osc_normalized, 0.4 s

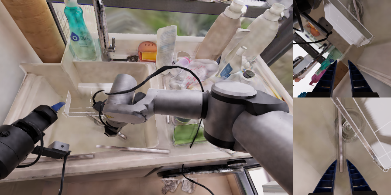R 344 44 -109, 8 11 -99, 79 -61 0, 27. L 363 224 71, 83 -21 -51, -23 71 -67, 31. Camera 115 7 507, 53 -15 -83, -10 -99 12

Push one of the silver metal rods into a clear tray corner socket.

[-0.005, 0.002, -0.019, 0.003, -0.002, 0.001, 0.49, 0.003, -0.006, 0.002, -0.004, 0.006, 0.006, 0.40]
